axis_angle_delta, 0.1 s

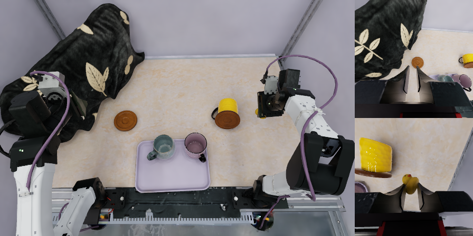R 319 -352 115, 47 5 -88, 9 -100 -1, 32. L 261 318 299, 93 -5 -37, -2 -100 9, 20. Camera -113 -17 855, 49 2 -87, 0 -100 -2

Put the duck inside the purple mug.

right position: -2.7 3.9 4.6; rotation: -0.54 0.81 0.23 6.2; gripper: 0.0
left position: 0.0 0.0 0.0
